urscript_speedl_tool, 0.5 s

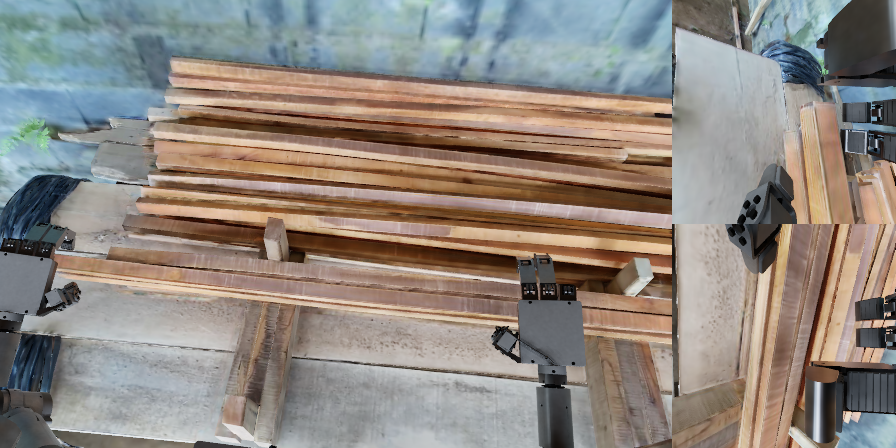R 346 873 341, 5 88 46, -52 42 -74, 101, tips -59 -38 150, -91 -152 147, -67 -173 144, -6 -90 63. L -549 907 438, 4 94 34, -32 -31 89, 66, tips -58 74 135, -70 148 128, -48 174 130, -11 105 32. Camera 1041, 0 86 51, 100 0 0

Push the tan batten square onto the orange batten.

speedl(in_tool([-0.009, -0.019, -0.044, 0.00, 0.00, 0.00]), a=5) # right
rq_move(45) # right
set_thumb([0.000, 0.000, 0.000]) # right
set_index([0.000, 0.000, 0.000]) # right
set_middle([0.000, 0.000, 0.000]) # right
set_ring([0.000, 0.000, 0.000]) # right
speedl(in_tool([-0.010, 0.019, -0.055, 0.00, 0.00, 0.00]), a=5) # left
rq_move(119) # left
set_thumb([0.000, 0.000, 0.000]) # left
set_index([0.000, 0.000, 0.000]) # left
set_middle([0.000, 0.000, 0.000]) # left
set_ring([0.000, 0.000, 0.000]) # left
